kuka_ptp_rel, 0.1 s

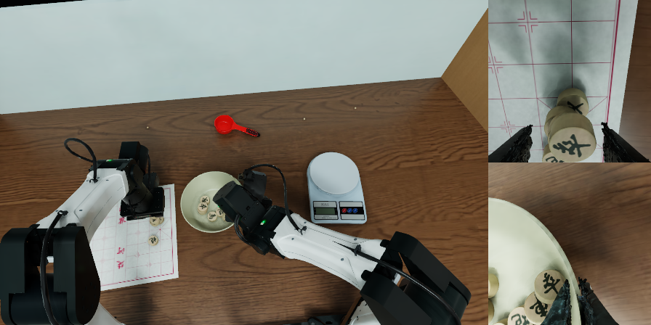R joints 46 92 50 -12 24 50, 322 -28 100, 66 9 -74, -14 -96 -24, 8. L joints -5 104 69 -53 1 -6, 327 220 58, 3 0 -100, 2 -100 0, 39. Camera 23 -15 813, 50 -3 -87, -10 -99 -2

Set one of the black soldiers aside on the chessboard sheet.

R: GRIP(0.0)
L: PTP_REL {A1 0.25, A2 -0.22, A3 -0.06, A4 0.04, A5 -0.03, A6 -0.03}
L: GRIP(39.4)
